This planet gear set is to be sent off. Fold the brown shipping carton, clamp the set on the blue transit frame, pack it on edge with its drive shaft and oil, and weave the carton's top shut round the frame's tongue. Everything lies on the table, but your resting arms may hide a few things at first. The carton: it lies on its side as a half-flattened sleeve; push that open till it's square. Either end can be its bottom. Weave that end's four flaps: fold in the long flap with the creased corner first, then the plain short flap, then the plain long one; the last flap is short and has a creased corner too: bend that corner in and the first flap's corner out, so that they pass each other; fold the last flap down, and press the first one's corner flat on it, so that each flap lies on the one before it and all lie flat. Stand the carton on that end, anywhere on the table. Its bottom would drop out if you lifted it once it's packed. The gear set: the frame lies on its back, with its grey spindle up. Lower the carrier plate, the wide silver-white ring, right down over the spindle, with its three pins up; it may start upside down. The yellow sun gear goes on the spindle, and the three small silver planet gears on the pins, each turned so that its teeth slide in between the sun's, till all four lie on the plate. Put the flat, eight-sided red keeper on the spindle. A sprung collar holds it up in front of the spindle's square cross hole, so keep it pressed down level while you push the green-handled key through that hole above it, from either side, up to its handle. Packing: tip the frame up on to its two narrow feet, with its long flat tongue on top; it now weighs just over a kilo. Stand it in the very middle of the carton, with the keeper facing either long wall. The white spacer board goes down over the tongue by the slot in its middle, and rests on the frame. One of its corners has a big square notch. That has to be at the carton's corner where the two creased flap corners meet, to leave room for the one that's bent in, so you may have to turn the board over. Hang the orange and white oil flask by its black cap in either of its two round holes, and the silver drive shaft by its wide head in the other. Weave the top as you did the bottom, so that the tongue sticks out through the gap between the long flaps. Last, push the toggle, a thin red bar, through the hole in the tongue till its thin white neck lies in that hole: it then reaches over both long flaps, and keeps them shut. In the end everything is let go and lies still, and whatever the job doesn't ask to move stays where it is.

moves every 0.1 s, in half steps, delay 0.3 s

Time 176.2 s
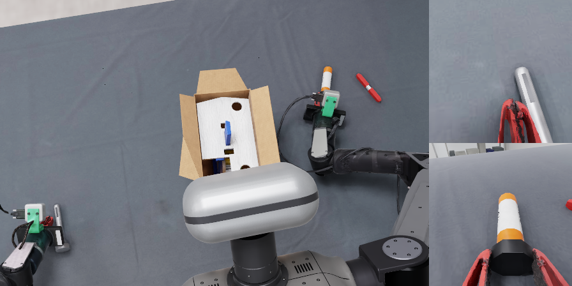C569 R576820413520528594598500480033 L389817324500571571600498501012

L547490423526474505514
L562496408528468503500
L568506407522472500500
L569516413519476495500
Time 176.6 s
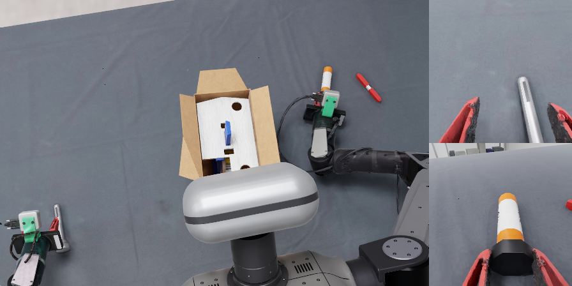C569 R576820413520528594598500480033 L389809320487558580599502514056

L547526444511486496500
L533536467501494494500
L516520489
L507506497
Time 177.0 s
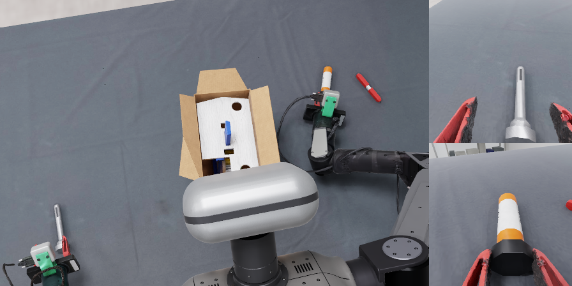C569 R576820413520528594598500480033 L398808304469542585594501534058

hold
hold
hold
L500496502
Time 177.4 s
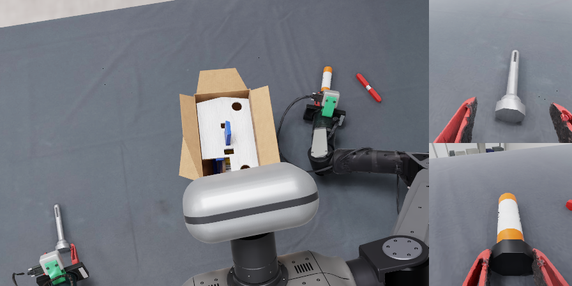C569 R576820413520528594598500480033 L400811303469543585594500534058

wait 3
R502470500 L498512510502506500500
R506438501 L496524520502514500500
R507392495501498508490 L496530522500514500500
R520362491501500514490 L494526519500512500500
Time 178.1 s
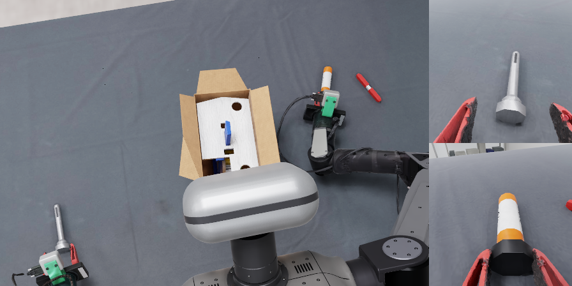C569 R576820413520529594598499480033 L400810303469542585594500534058

R523348486503498519490 L498526512500508500500
R522348480503496519490 L499524504
R517352475503494519490 L504524503
R515354474503494519490 L506526503
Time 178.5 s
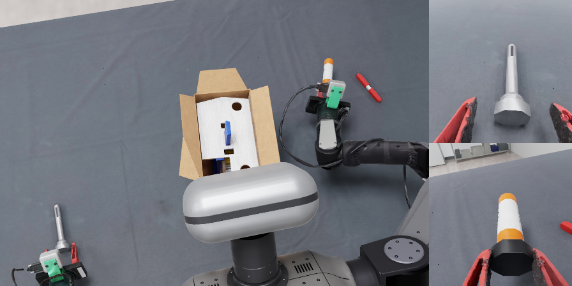C569 R575798411514533594598509483033 L399817305476542587596500526058

R507358473505494519490 L506516501
R500360469507494518490 L506508501
R488370465505492517490 L504502501500500500460
R480376464505490517490 L502502500500500500460
